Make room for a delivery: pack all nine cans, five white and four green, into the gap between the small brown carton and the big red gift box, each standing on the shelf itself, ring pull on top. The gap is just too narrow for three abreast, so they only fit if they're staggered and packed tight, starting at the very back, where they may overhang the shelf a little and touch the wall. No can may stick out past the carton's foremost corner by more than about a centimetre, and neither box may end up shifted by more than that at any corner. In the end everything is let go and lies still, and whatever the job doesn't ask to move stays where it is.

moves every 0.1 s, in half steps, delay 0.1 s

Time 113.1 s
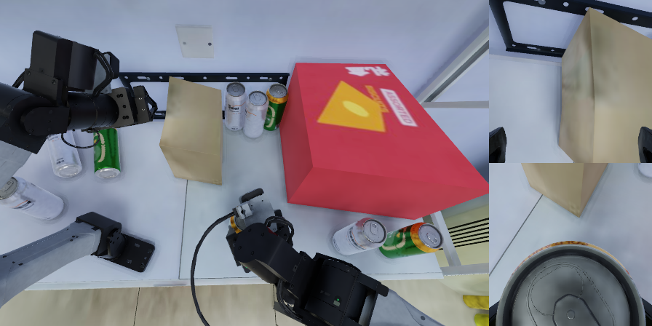C563 R502628280465571561588501548067 L440609335517576563596472507092

L440510458495500497500
L444510460496500498500
L445510458497498501500
L446510457497496501500
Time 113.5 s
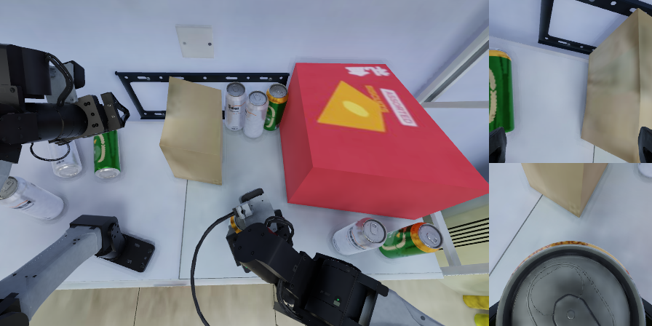C563 R502628280465571561588501548067 L426611330511577563595473517092

L456510462497498501500
L456510459498496504500
L454510458498494504500
L462508465498496504500
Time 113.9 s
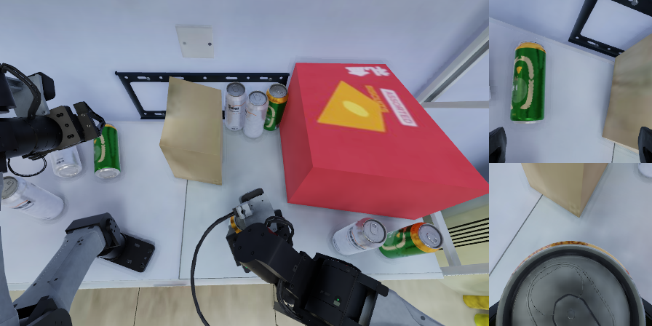C563 R502628280465571561588501548067 L414612323501578563592475529092

L462510465498496504500
L460510464499494506500
L466506469500496504500
L465510471498496504500
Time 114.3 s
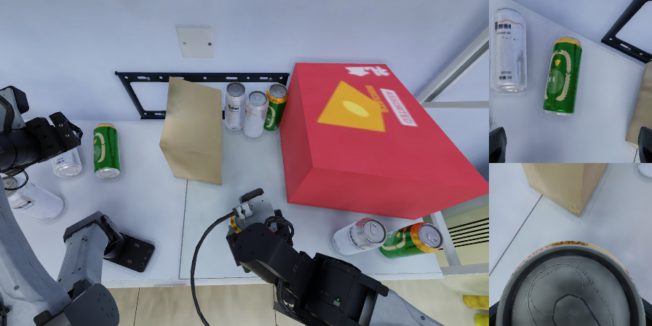C563 R502628280465571561588501548067 L403614316489579560588480543092

L460514473496496500500
L460516477496496498500
L459518470497494501500
L460516464499492502500
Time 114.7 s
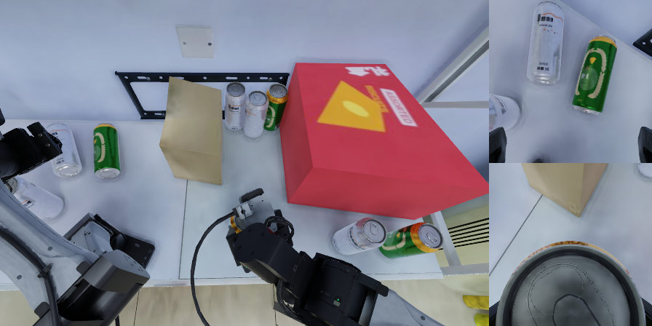C563 R502628280465571561588501548067 L394616309481582554583483554092

L468508466503494504500
L471504460503492511500
L474504453504492518500
L486502466506496514500
